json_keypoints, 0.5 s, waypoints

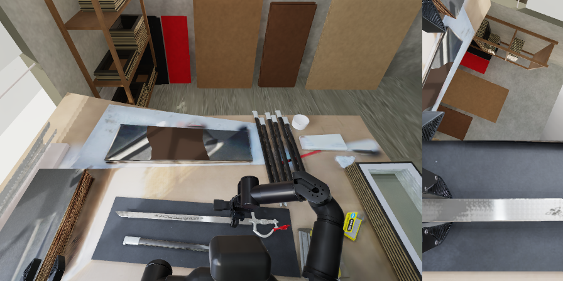R 362 -37 49, 1 11 -99, 100 -1 1, 32. L 99 600 401, 100 7 0, 6 -93 37, 103. Camera -45 55 1185, 65 3 -76, 5 -100 0
{"right": {"points": [361.1, -50.0, 168.1, 336.0, -36.3, 48.7, 388.1, -36.8, 49.1]}, "left": {"points": [-21.1, 592.6, 401.2, 102.3, 543.5, 424.3, 94.9, 657.4, 378.5]}}

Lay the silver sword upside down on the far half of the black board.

{"right": {"points": [361.1, -50.5, 154.1, 352.0, -36.0, 34.9, 372.0, -36.2, 35.0]}, "left": {"points": [-21.1, 592.6, 401.3, 102.4, 543.6, 424.3, 94.9, 657.3, 378.5]}}
